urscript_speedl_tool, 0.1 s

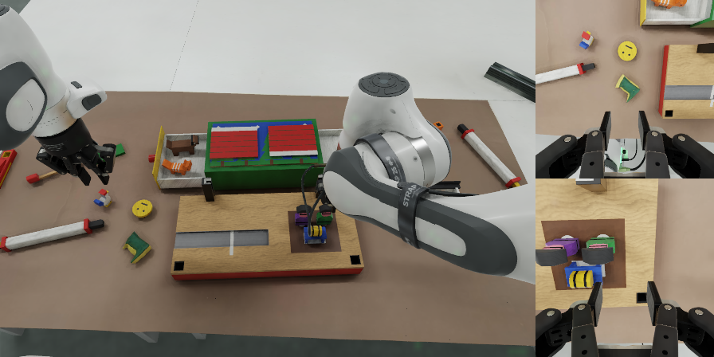R 172 661 386, 3 100 1, 100 -3 1, 46. L -344 563 394, 0 100 0, 100 0 3, 34. Camera 827, 0 82 57, 100 0 0

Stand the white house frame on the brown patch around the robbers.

speedl(in_tool([0.017, 0.074, 0.001, 0.01, 0.01, 0.02]), a=5) # right
rq_move(121) # right
speedl(in_tool([0.000, 0.000, 0.000, 0.00, 0.00, 0.00]), a=5) # left
rq_move(157) # left
